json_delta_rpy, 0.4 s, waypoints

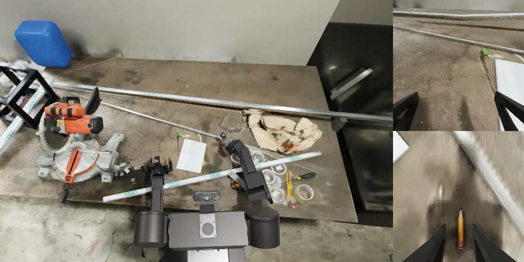R 544 -163 19, 35 24 -91, 58 -82 0, 34. L 447 239 106, 93 2 -37, 2 -100 0, 99. Camera -134 36 1385, 52 -1 -86, -3 -100 -1

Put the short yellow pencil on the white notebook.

{"right": {"position": {"x": 2.7, "y": 1.6, "z": -9.7}, "rotation": {"roll": 0.0, "pitch": 0.1, "yaw": 0.1}}, "left": {"position": {"x": 0.0, "y": 0.0, "z": -0.1}}}
